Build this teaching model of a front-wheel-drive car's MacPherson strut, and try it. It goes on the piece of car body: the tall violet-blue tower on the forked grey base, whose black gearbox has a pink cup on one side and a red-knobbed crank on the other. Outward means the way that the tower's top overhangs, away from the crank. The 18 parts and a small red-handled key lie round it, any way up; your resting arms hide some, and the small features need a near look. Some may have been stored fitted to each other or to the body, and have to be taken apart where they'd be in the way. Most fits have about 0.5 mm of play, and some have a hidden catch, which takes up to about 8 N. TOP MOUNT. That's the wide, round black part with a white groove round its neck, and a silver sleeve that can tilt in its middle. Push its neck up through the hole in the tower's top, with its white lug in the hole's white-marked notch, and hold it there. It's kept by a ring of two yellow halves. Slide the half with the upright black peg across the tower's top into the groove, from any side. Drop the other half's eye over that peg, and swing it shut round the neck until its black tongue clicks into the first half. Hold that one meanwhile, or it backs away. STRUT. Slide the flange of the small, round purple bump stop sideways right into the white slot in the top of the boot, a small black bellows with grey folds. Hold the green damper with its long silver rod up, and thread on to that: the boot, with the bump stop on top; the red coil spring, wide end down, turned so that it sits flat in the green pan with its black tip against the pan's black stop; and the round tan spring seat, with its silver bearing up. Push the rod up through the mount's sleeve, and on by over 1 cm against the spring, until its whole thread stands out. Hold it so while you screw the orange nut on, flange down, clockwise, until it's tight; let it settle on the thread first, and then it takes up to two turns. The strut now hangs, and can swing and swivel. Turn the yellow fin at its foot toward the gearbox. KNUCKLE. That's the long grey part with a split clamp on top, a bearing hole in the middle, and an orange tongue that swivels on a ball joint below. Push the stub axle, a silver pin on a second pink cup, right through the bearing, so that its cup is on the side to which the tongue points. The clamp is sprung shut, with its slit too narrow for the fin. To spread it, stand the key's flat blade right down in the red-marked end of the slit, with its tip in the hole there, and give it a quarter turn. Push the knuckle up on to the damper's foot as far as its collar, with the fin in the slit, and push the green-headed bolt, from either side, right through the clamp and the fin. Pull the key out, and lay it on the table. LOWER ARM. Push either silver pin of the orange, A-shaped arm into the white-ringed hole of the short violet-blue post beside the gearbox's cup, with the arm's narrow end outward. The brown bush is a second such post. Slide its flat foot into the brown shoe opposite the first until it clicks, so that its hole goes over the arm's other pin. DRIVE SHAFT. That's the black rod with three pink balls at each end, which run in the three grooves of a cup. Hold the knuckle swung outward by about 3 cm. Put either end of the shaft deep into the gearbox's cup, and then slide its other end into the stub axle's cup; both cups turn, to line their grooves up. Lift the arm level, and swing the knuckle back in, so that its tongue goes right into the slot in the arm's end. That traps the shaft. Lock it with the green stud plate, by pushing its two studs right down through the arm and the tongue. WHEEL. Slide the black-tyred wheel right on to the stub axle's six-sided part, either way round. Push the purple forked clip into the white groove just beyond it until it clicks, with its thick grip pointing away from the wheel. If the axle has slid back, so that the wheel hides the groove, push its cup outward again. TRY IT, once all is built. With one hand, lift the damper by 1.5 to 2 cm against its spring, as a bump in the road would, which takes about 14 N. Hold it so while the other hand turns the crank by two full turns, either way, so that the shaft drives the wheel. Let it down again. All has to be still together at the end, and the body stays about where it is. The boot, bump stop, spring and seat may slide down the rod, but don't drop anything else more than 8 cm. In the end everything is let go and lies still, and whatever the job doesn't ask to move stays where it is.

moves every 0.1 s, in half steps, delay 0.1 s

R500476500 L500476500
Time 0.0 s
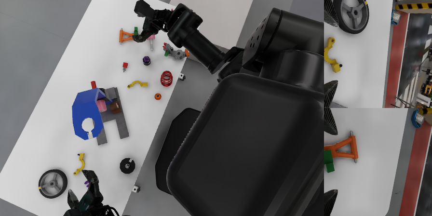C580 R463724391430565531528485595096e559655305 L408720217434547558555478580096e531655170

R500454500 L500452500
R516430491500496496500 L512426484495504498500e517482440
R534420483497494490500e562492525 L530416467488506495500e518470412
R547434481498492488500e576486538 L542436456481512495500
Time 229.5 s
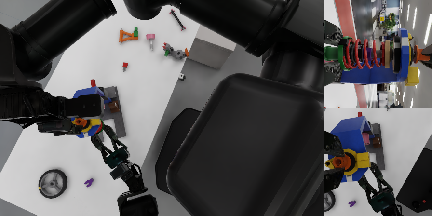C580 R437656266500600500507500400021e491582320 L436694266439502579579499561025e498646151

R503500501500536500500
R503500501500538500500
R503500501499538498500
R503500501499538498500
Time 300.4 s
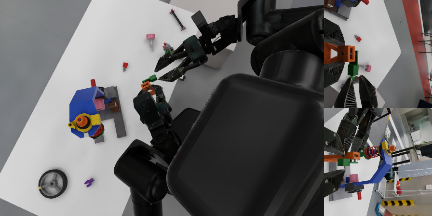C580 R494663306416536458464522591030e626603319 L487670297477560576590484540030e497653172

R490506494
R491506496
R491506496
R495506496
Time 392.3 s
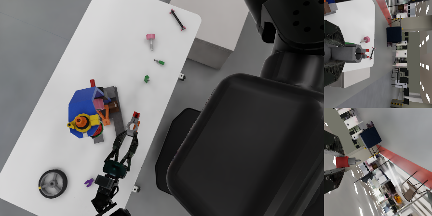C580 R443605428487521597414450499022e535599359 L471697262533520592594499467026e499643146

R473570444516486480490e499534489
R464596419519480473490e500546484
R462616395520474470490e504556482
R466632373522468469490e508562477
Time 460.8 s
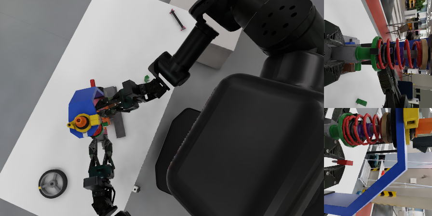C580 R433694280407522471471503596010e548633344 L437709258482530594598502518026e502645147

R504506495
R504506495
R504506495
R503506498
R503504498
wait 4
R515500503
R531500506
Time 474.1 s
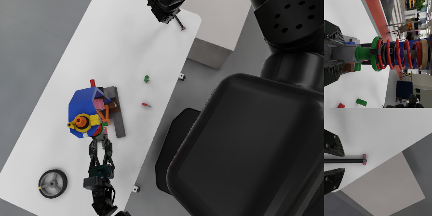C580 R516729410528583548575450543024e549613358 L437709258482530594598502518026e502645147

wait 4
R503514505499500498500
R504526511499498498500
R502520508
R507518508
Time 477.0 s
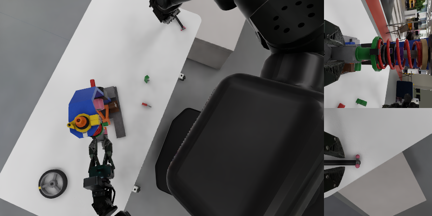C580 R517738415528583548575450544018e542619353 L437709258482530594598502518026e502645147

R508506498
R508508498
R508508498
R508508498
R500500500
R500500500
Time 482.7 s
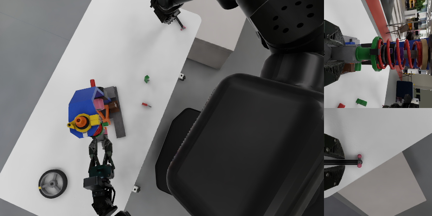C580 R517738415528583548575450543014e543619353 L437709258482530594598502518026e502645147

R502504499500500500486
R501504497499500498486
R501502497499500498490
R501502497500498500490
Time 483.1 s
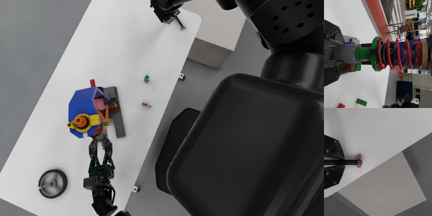C580 R518738415528583548575450543011e543619353 L437709258482530594598502518026e502645147

R501502497500498500490
R503502496
R503502496
hold
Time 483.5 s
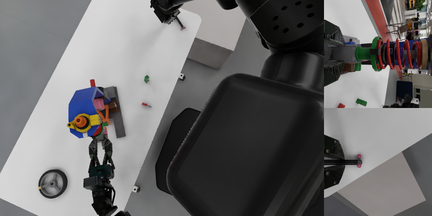C580 R517738415528583548575450544011e543619353 L437709258482530594598502518026e502645147

hold
hold
R502484499
R502468499
R499454507
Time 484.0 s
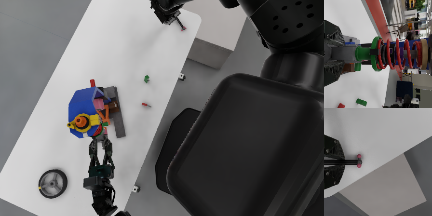C580 R518737414528583548574450545011e545618354 L437709258482530594598502518026e502645147

R491448509
R491466509
R491482509
R494492506
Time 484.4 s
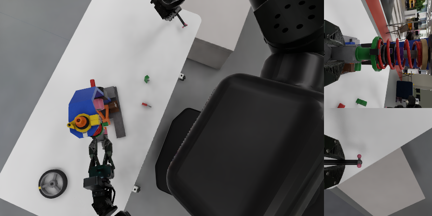C580 R519731414528583548574450544011e549613358 L437709258482530594598502518026e502645147

R493492508
R493492508
R493492508
R497494506
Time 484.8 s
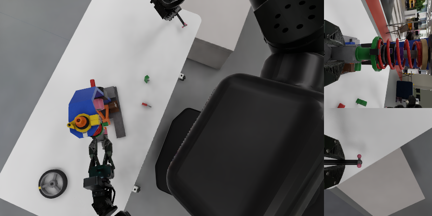C580 R518730414528583548574450544011e549613358 L437709258482530594598502518026e502645147

R498496505
R499498503
hold
hold
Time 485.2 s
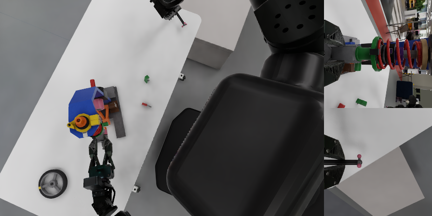C580 R518730414528583548574450544011e550612358 L437709258482530594598502518026e502644146

hold
R511482487497500506490 L505498497498496497490
R524464473492500511490 L510498492495492496490
R539454467489500513490 L510496490495494496490
R539452460488498516490 L508496489494498497490
R538450458488498516490 L503498489494498497490
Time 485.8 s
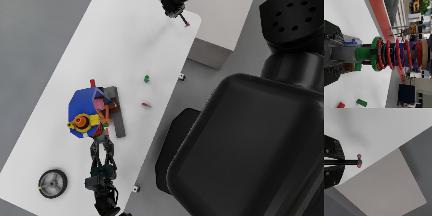C580 R522722409520588544578459547011e562604362 L438708256479533592598500522026e504643143

R529468475493500508490 L503498494
R512474464491500509490
R501472440486498517490
R503466436487498518490
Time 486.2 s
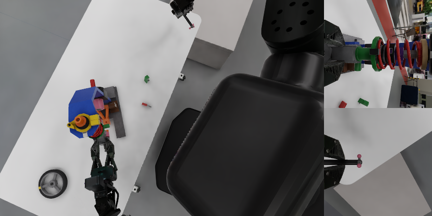C580 R525715401511592538581470550011e574594363 L439708255479535591597499523026e504642142

R508480461491500509490
R492492456492500507490
R474494441491498512490
R469494428489498513490
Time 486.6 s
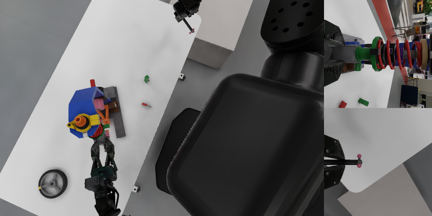C580 R523711392502595532583480552011e580588362 L439708255479535591597499523026e504642141

R486498455492500507490
R484500454492498507490
R475498443491498512490
R469498428489498513490
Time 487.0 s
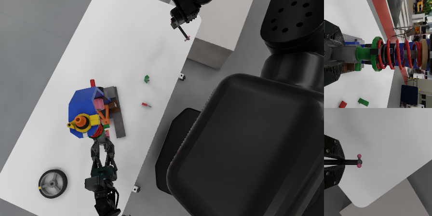C580 R517710382494596527584490554011e582587362 L439708255479535591597499523026e504642141

R485500453492500507490
R483500452492498507490
R475498443491498512490
R469498428489498513490
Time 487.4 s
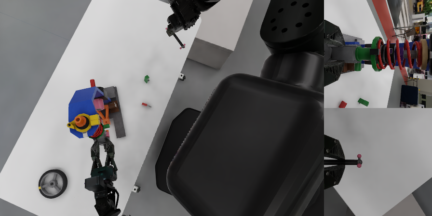C580 R511709371487597522584499555011e582587362 L439708255479535591597499523026e504642141

R485500453492500507490
R482500451492498507490
R473500439490498510490
R467500424488498511490
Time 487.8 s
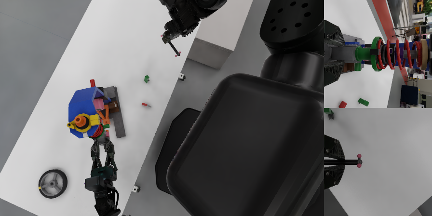C580 R506708362479596517583508555011e582587362 L439708255479535591597499523026e504642141

R482500451492500507490
R481500449490498508490
R473498439491498512490
R470498425489498513490
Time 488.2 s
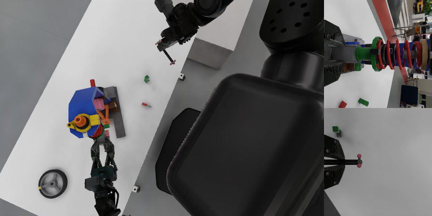C580 R500707352472595512582518555011e581588362 L439708255479535591597499523026e504642141

R484502447492498507490
R481502449492498507490
R471498440490498510490
R467496424489496513490
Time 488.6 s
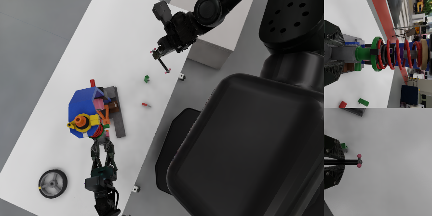C580 R494706341465593507580526554011e579591362 L439708255479535591597499523026e504642141

R482500451493498508490
R484502447490498508490
R473498439490498510490
R469496423488496511490
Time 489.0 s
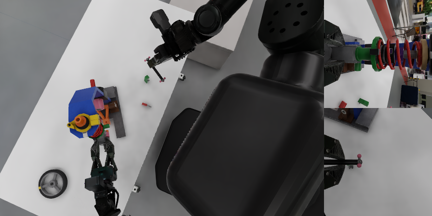C580 R488705331457590501577535553011e577594362 L439708255479535591597499523026e504642141

R483500448492498507490
R483500448492498507490
R473498439491498512490
R467496424489498513490
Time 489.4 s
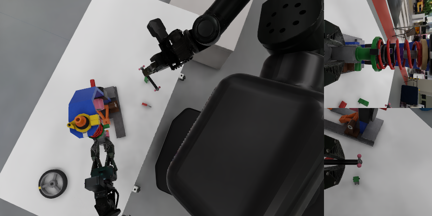C580 R482704321451587496574544552011e574599362 L439708255479535591597499523026e504642141

R485500449492498507490
R483500445492498507490
R473498439490498510490
R469496423488496511490
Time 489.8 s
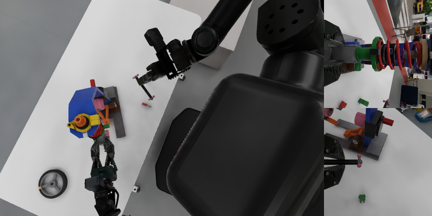C580 R476703310444583492570552550011e570605361 L439708255479535591597499523026e504642141

R483500452492498507490
R483502450492498507490
R475500443492500511490
R470496425489498513490
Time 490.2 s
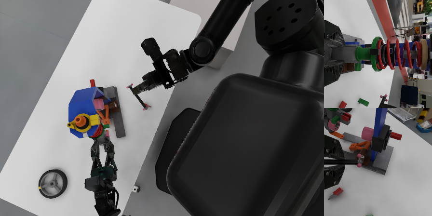C580 R470702300438578487565559547011e566611359 L439708255479535591597499523026e504642141

R483502450492498507490
R481502453492498507490
R469502444491498512490e486544476
R465500428487496514490e485552469
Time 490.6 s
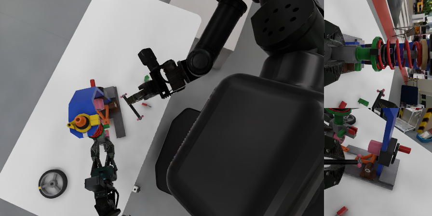C580 R465701289433572482560567545011e562618356 L439708255479535591597499523026e504642141

R481502453490498508490
R473514464491498509490
R453524464490498515490
R448530456488498516490
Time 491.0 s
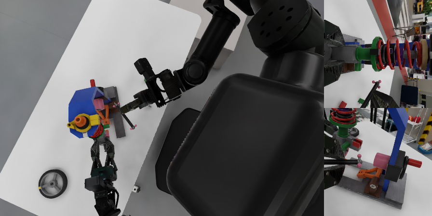C580 R457702281427564477552575541011e559625351 L439708255479535591597499523026e504642141

R470520471491500509490
R471528484492498507490
R461534492490498510490
R460534497492500511490
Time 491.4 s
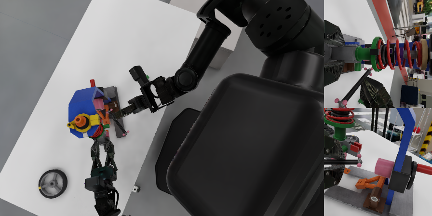C580 R449707276422556472545582536011e555631346 L439708255479535591597499523026e504642141

R468530495493500508490
R480522493496498505490
R483518494496498505490
R485514494496500505490
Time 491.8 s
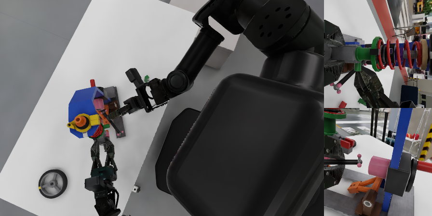C580 R443712276419550469540586533011e551635343 L439708255479535591597499523026e504642141

R486514496
R490512494497500502490
R490510494495498503490
R490510494
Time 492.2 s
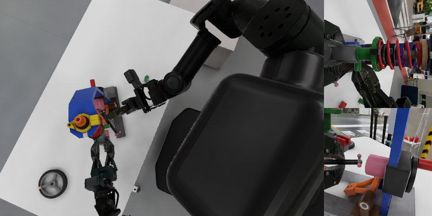C580 R440714276418547468538587531011e550637340 L439708255479535591597499523026e504642141

R489510497497500504490
R490504494
R498506497
R501502493
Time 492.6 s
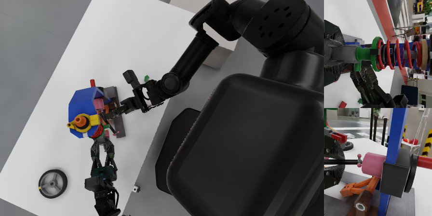C580 R438716276417545468536588530011e548638339 L439708255479535591597499523026e504642141

R502502495
R503500494
R503500494
R502500495
R502500495
hold
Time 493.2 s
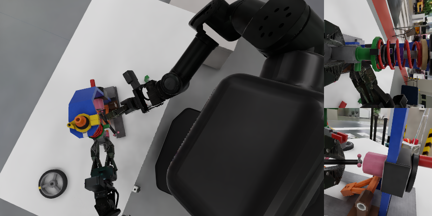C580 R438716275417545468536588530011e548638339 L439708255479535591597499523026e504642141

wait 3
R498498505500502500490
R496498509500506500490
R494496515500508500490
R495496512500508500490
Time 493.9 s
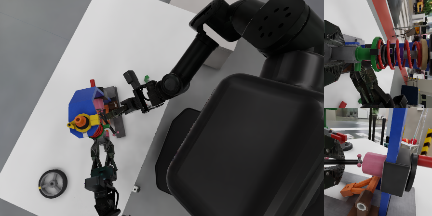C580 R437716276416545469537588529011e549638339 L439708255479535591597499523026e504642141

R496496509
hold
hold
hold
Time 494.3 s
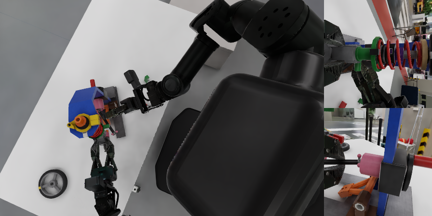C580 R437715277415545472537589528011e549638338 L439708255479535591597499523026e504642141

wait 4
R499502503
R500500504
R499500507
R499502510498500501490
R500500509
R500502509
R500502509
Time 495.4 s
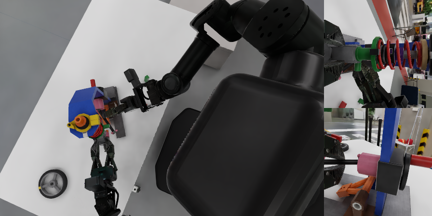C580 R437715278415544472537589527011e549638339 L439708255479535591597499523026e504642141

R499504507
R499504507500502500490
R497502506
R497500506
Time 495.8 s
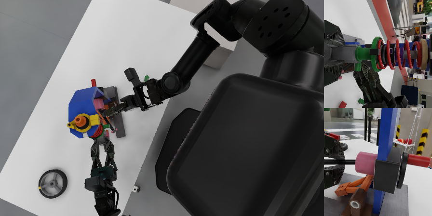C580 R437715280415544472537589527011e550638339 L439708255479535591597499523026e504642141

R497500506
R498500508
R498500513
R498502513
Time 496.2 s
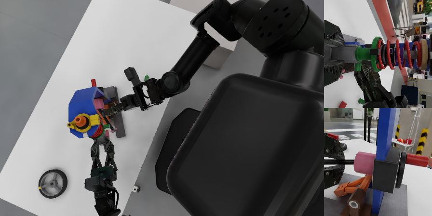C580 R436715280415544472537589526011e550638339 L439708255479535591597499523026e504642141

R498502513
R499502507
R499502507
R500502504
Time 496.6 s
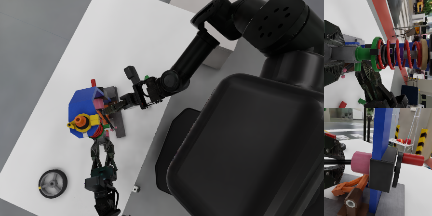C580 R436715282415544472537589527011e550637340 L439708255479535591597499523026e504642141

R500502504
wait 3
R498500501502506499490
R498500501502508499490
R501500493499510498490
R500500491501514497490
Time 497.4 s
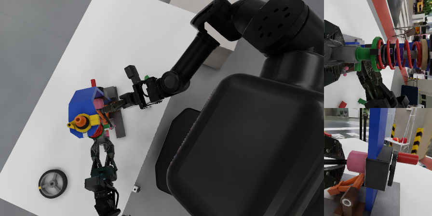C580 R435715284414545477539588526011e550638339 L439708255479535591597499523026e504642141

R498502492501514497490
R499502494501514497490
R499500494500514500490
R499500489500514500490
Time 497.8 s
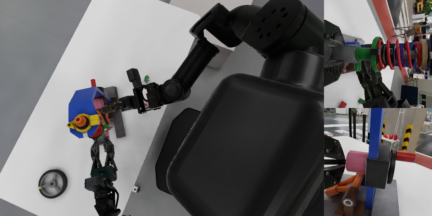C580 R434715284412546487542588523011e549641335 L439708255479535591597499523026e504642141

R499502489500516500490
R499502489500516500490
R500502491500514500490
R500502491500514500490
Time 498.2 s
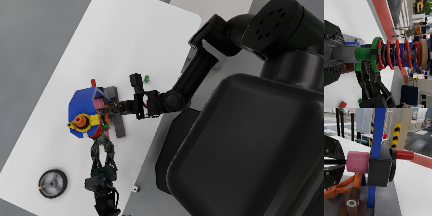C580 R433715284411546497544588519011e549645329 L439708255479535591597499523026e504642141

R500502491500516500490
R498502492500516500490
R500502491497512499490
R501502493497508499490
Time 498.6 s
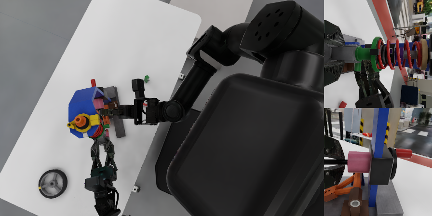C580 R433715283411545507546588514011e547648323 L439708255479535591597499523026e504642141

R502502495
R502502495
R503500496
R503500496
